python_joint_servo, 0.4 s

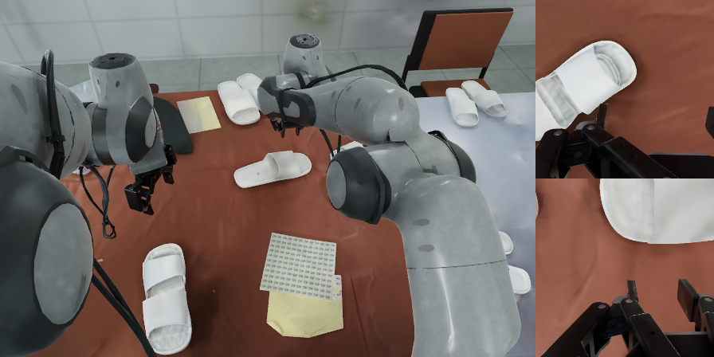R joints 3 60 8 -59 -9 129 7, 820 -118 79, 18 3 -98, -10 99 2, 42. L joints 2 0 -4 -133 0 133 113, 504 215 194, 0 0 -100, 91 -41 0, 87. Camera -40 21 860, 66 -5 -75, -8 -100 0
right.servo_j([0.053, 1.046, 0.145, -1.025, -0.150, 2.246, 0.114])
right.gripper.move(0.042)
left.servo_j([0.043, -0.003, -0.069, -2.326, 0.003, 2.318, 1.977])
left.gripper.move(0.087)

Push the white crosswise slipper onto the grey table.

right.servo_j([0.064, 1.070, 0.139, -1.016, -0.152, 2.266, 0.110])
left.gripper.move(0.088)
